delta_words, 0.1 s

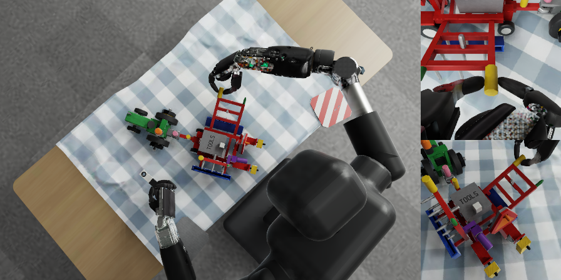R 36 995 267, -16 78 -61, -96 1 27, 15, tips 18 31 144, 0 72 138, -2 40 81, -17 39 79, -33 39 78. L -185 1037 -46, -51 69 51, 70 -1 72, 21, tips 5 29 145, 20 76 136, 14 40 79, 28 40 75, 44 41 72. Camera 1104, 0 99 10, 100 0 0

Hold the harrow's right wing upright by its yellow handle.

R left 2 up 10 near 5 tipaway 2 close 15i500500500m500500500 L right 6 up 12 near 8 cw 2 tipleft 1 close 19t500500500i500500500
